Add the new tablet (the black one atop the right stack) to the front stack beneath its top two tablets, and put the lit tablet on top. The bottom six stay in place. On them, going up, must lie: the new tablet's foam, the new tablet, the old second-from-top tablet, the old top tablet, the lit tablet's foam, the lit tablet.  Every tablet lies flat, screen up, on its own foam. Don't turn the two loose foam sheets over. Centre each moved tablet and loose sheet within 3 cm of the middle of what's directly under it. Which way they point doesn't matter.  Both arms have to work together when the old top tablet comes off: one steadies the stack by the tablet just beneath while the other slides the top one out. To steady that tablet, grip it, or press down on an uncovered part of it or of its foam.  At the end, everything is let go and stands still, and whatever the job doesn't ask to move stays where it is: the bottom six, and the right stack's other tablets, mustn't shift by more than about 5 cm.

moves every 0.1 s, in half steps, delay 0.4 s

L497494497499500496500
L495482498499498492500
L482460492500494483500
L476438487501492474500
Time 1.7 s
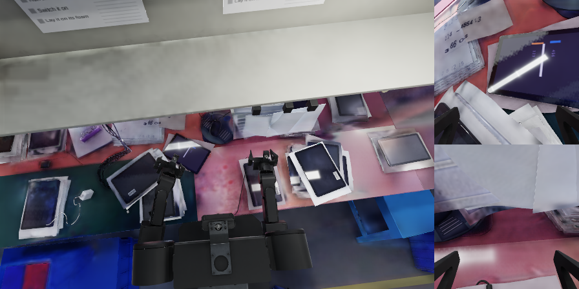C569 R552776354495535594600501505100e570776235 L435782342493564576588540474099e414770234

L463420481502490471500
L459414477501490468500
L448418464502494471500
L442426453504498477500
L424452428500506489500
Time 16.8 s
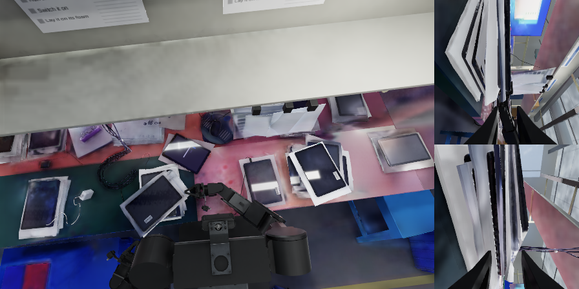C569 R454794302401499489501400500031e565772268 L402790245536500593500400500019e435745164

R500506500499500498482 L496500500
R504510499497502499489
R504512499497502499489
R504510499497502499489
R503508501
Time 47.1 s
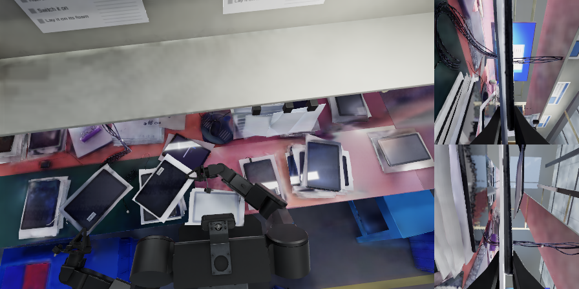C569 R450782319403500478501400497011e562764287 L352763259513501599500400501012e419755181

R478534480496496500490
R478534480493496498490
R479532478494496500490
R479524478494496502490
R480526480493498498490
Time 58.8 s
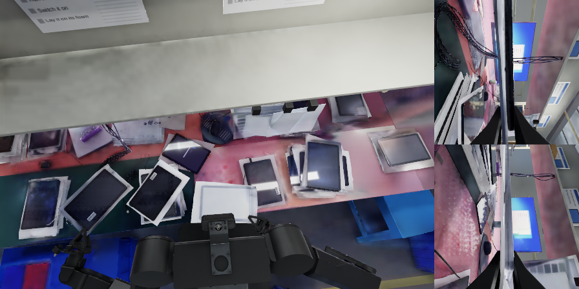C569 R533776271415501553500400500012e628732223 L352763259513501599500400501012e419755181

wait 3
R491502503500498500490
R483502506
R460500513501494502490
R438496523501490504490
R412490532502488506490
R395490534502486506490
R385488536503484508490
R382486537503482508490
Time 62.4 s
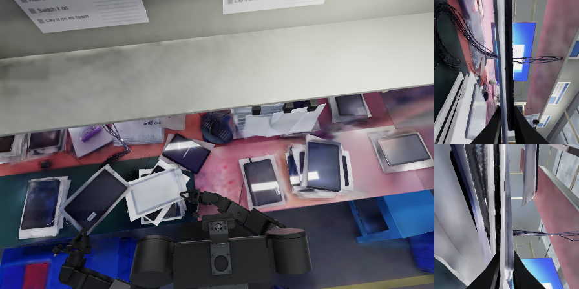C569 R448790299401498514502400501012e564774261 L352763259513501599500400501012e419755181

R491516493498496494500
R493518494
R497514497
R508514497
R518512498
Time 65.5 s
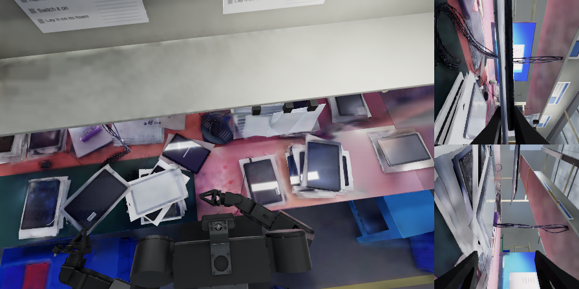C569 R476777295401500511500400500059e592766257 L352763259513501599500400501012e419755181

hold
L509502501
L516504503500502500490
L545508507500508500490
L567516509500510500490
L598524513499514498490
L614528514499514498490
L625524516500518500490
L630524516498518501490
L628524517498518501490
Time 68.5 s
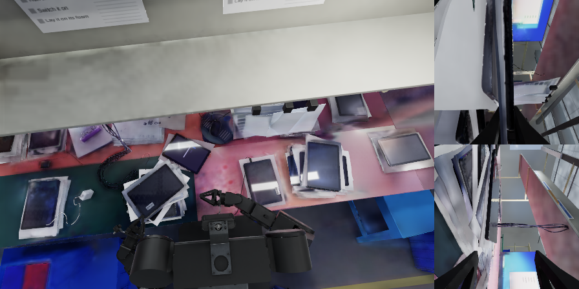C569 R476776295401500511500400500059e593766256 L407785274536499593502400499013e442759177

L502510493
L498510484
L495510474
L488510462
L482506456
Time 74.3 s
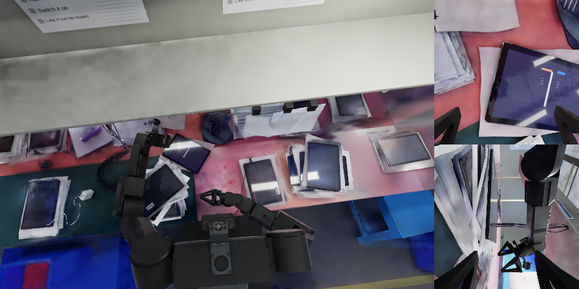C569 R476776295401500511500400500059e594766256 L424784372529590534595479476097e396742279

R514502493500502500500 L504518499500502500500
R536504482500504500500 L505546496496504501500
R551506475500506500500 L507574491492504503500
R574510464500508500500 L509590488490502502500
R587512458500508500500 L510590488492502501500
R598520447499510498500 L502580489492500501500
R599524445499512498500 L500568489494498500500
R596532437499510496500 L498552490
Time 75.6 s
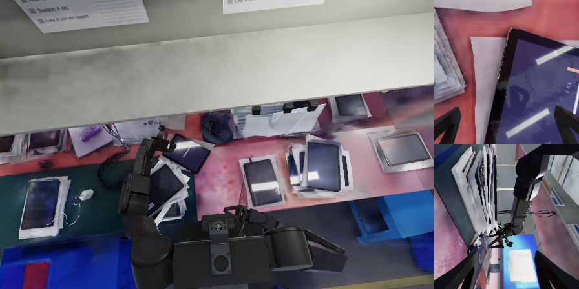C569 R509780276403495525505400499059e616750235 L425804373529590533594479474097e400744281

R563562445497510492500 L504522492
R551556454495508491500 L504520494
R533538469498504494500 L506516493
R520528480 L507514495
R510518492 L505510496
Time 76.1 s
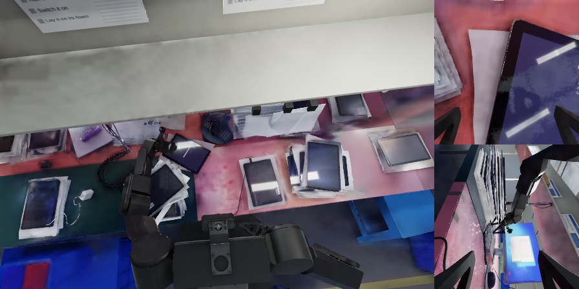C569 R528792260406497535503400499067e621743224 L425809372529590532594479474097e401745282

R502510495 L505510496
R499506496 L505508496
R499506496 L505510496
R499506496 L503506497
R499506496 L503506497
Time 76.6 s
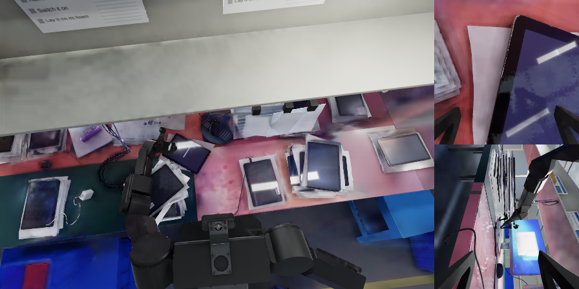C569 R532796257407499536501400500067e621742222 L425809372529590532594479474097e401745282

R497504499 L503506497
L503506497
L503506497
L503506497
L504504499
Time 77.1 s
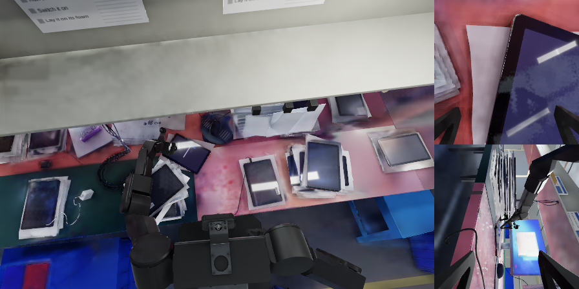C569 R532797256407499536500400499067e621742222 L425810372529591531594479474097e401745282

L504504499
L504504499
L504504499
L504504499
L504504499
L508504499
L514506497
L521504499
L528500500499504498500
L534500500499506498500
L539500501501506497500
L543500501501508497500
L544502499501508497500
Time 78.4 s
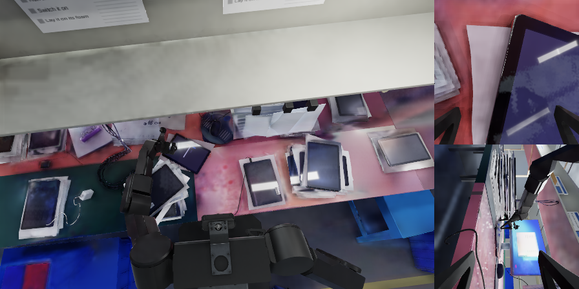C569 R532797256407499536500400499067e621742221 L425810372528591531595480475097e402745282

L551502498501510497500
L555502499501510497500
L559502499501512497500
L563502498500512496500
L559502498500510496500
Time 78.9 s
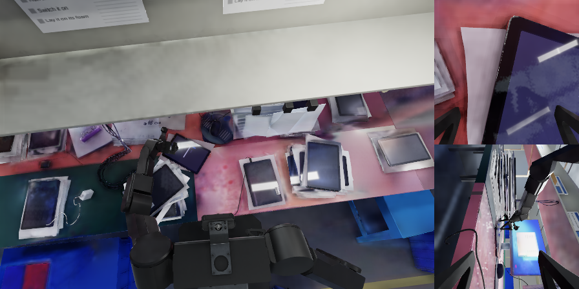C569 R532797256407499536500400499067e621742221 L427810372527591530595480474097e403745283

L552502498500510496500
L500500500500500500500
L500500500500500500500
hold
L497502497
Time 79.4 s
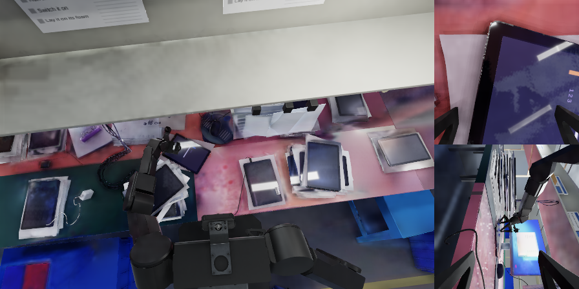C569 R532797256407499536500400499067e621742221 L432810373528591529593480470098e404746284

L492498503501498497500
L489496510505498496500
L491496522511496494500
L493500528515494494500
L498500535519492493500
L506500538519494493500
L507502530513496495500
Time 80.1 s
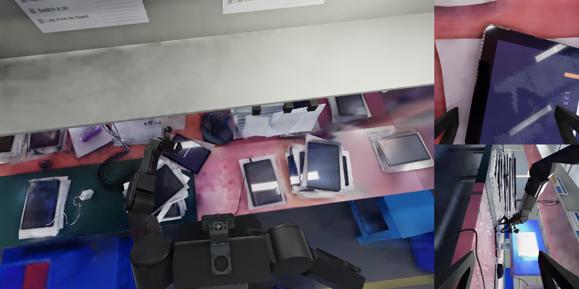C569 R532797256407499536500400499067e621742221 L432810374530590532593480469097e405745285

L504502522509496495500
L500500500500500500500
L500500500500500500500
L501490508510500498500
hold
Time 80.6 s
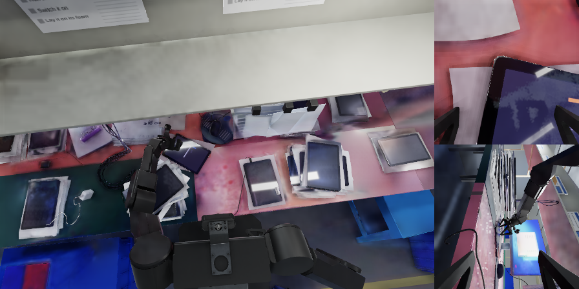C569 R532797256407499536500400499067e621742221 L433809382533583545593479470097e407745287

L499500496
L496500495
L499500496
L497498497
L496494500
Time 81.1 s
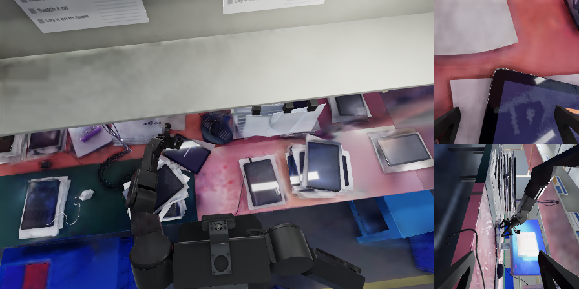C569 R532797256407499536500400499067e621742221 L434808383534582547593479470097e407745287

L496494501
L494498502
L494500500
L491500499
L496500500498500501500
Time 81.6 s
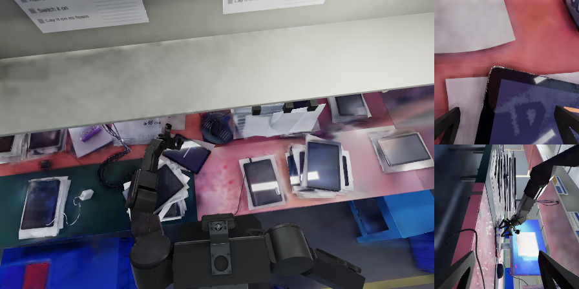C569 R532797256407499536500400499067e621742221 L435808382534581547593479469097e407745287

L500500500496500501500
L507502502
L513500506496500500500
L517500505
L521500505
L526498507497502499500
L531498508
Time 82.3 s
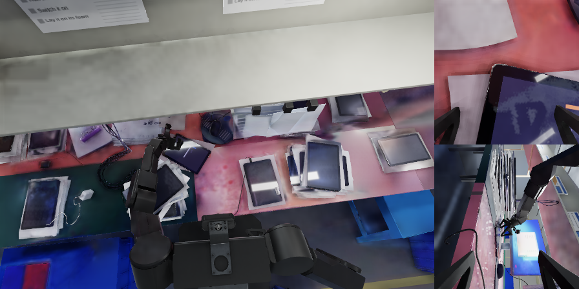C569 R532797256407499536500400499067e621742221 L434809381533583545593479470097e407745287

L532498507
L532498507499504498500
L534498507
L539500507500506500500
L541500506499506498500
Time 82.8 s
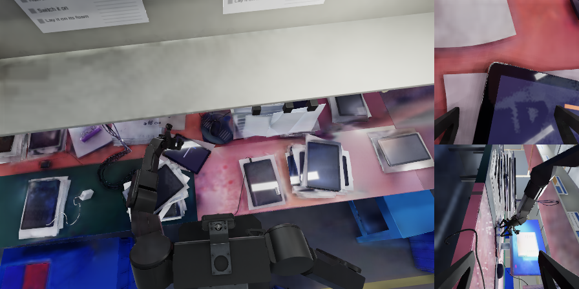C569 R532797256407499536500400499067e621742221 L435809381533584544593479470097e408745287

L545498507499506498500
L547498506499508498500
L547498506501508497500
L549498505500508496500
L546498504500508496500
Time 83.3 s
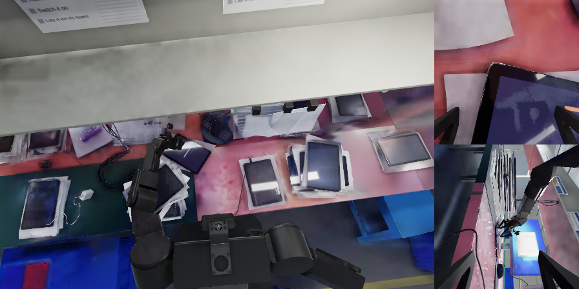C569 R532797256407499536500400499067e621742221 L436810382532584543593480470097e408745288

L548500504501508497500
L546500504501508497500
L548500504501510497500
L553500504500510496500
L551500505499508496500
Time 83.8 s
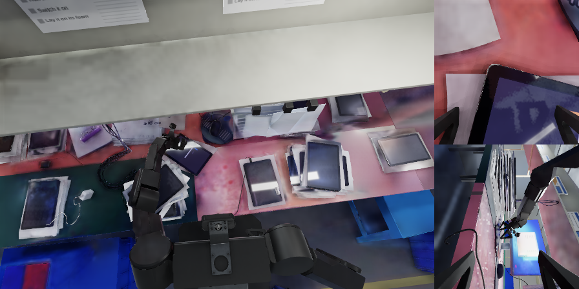C569 R532797256407499536500400499067e621742221 L440810382534584542592480466097e410745289

L546500504499508498500
L542500504501508497500
L539500503499508498500
L540500500499508498500
L541500502499508498500
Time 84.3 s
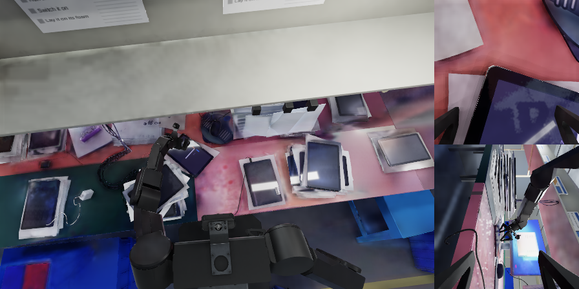C569 R532797256407499536500400499067e621742221 L445809382536584541590480462097e411745290

L535500502499506498500
L531500503
L527500503
L524502502
L524502502
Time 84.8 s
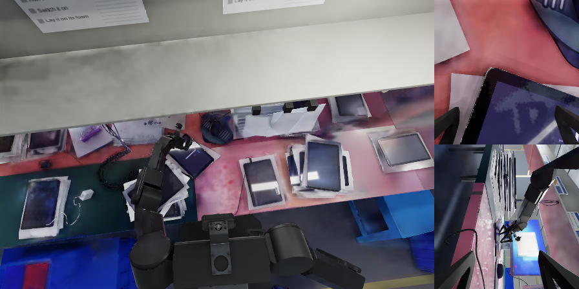C569 R532797256407499536500400499067e621742221 L448809382538583541589480459097e412745290

L524502502
L522502501
L511502500
hold
hold
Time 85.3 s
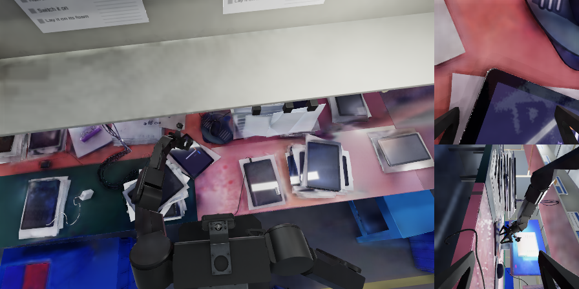C569 R532797256407499536500400499067e621742221 L450809382538583540588479458097e413745291

hold
hold
hold
L494496500498502501500
L490494497498506501500
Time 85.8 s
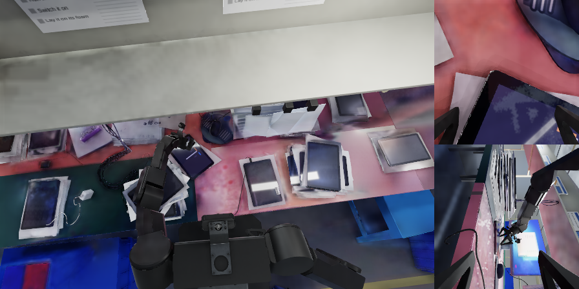C569 R532797256407499536500400499067e621742221 L451809382539583540588479458097e414745292

L482492496495510504500
L472490493491512505500
L464492488490512508500
L456494484491512510500
L450498480489514510500
L448496481489514510500
L450492484489512510500
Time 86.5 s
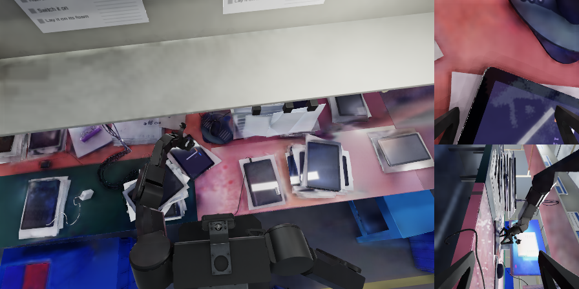C569 R532797256407499536500400499067e621742221 L451809379541587528582478448097e413742295

L453494483489512510500
L455498482489510510500
L457498482491510510500
L467502485494506507500
L474504488498502505500
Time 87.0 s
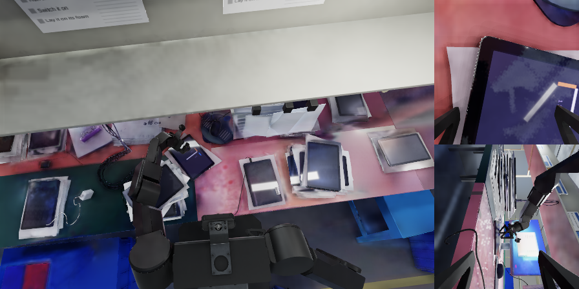C569 R532797256407499536500400499067e621742221 L445809374538592514576478438097e412738297

L484502491
L490500491502500499500
L495496491506500498500
L498500490505500496500
L500498489507500495500
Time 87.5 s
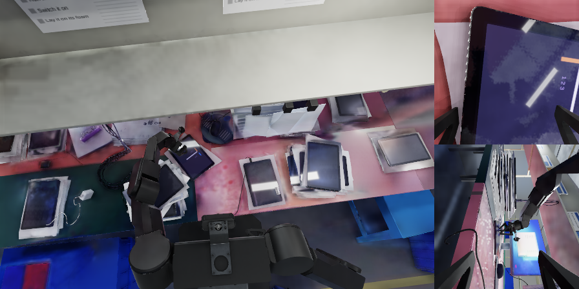C569 R532797256407499536500400499067e621742221 L442810370534594507573478435097e411736298

L502496493507500495500
L507498491506500493500
L510496492504500494500
L514496491504502494500
L512496491505502496500
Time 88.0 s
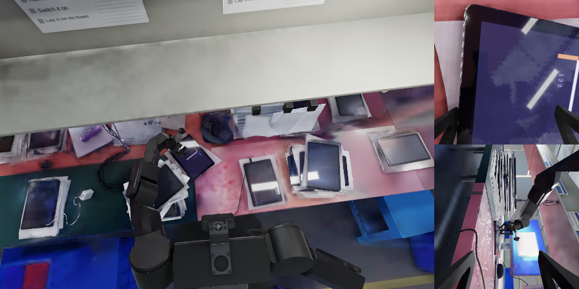C569 R532797256407499536500400499067e621742221 L443810369535593510572479434097e409738295

L510496492505502496500
L511498490505502496500
L511498490
L511498490501504497500
L514498491
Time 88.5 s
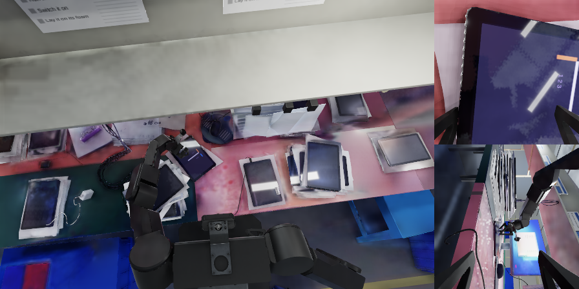C569 R532797256407499536500400499067e621742221 L446810368538592511571479433098e409740293

L512498491500504500500
L518498491498504501500
L522498490498506501500
L528498490498508501500
L533498490498508501500
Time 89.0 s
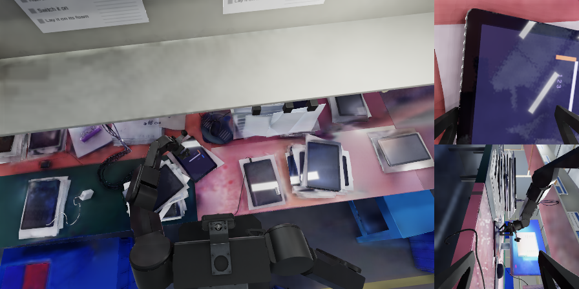C569 R532797256407499536500400499067e621742221 L448809367538592511570479432098e409741292

L537498491498510501500
L539498490498510501500
L537496491498510501500
L540496492498510501500
L541496491498510501500
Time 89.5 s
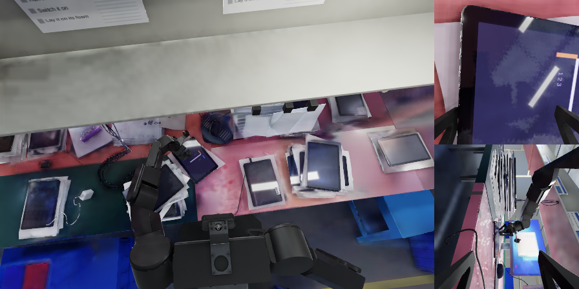C569 R532797256407499536500400499067e621742221 L449810365535593507569479430098e410741292

L545496490498510501500
L545496490498510501500
L543496489498510501500
L541496489500510500500
L538496488500510500500
